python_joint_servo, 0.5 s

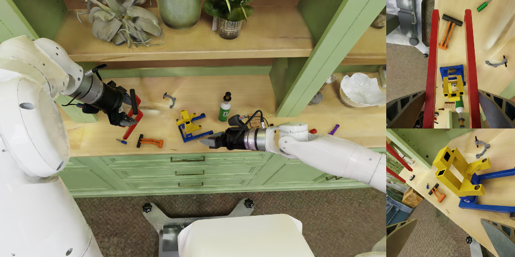R joints -15 -26 -13 -106 108 18 13, 437 -17 105, 31 81 -50, 54 -58 -61, 87. L joints -52 -83 111 -81 63 28 65, 486 229 234, 14 -45 -88, 98 19 6, 63. Camera 85 53 809, 50 -2 -87, -5 -100 0
right.servo_j([-0.261, -0.452, -0.230, -1.854, 1.890, 0.310, 0.227])
right.gripper.move(0.087)
left.servo_j([-0.906, -1.441, 1.942, -1.422, 1.096, 0.480, 1.137])
left.gripper.move(0.063)

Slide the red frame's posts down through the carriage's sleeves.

left.servo_j([-0.936, -1.391, 1.850, -1.470, 0.928, 0.479, 1.158])
left.gripper.move(0.022)
